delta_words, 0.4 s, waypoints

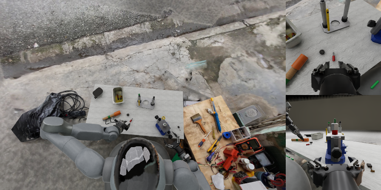R 228 1283 178, -53 18 83, 84 -1 54, 96. L -109 1268 279, 29 85 44, 83 0 -56, 31. Camera 1553, 1 92 39, 100 -1 0

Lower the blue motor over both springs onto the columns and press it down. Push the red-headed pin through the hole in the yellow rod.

R left 2 down 6 away 6 tipnear 1 open 1 L right 0 tipaway 0 close 1
